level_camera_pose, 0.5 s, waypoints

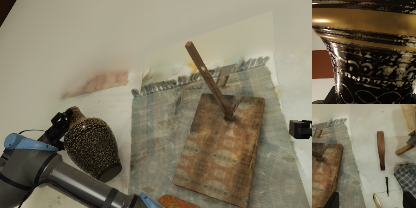R 140 535 198, 10 88 46, 97 1 -23, 88. L -780 850 562, 81 0 58, -2 100 3, 87. Camera 982, -34 80 49, 92 39 0
R535634300510588546597501477088 L305712391581500558498600503087

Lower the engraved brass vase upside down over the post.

L306712390582500557500600500088
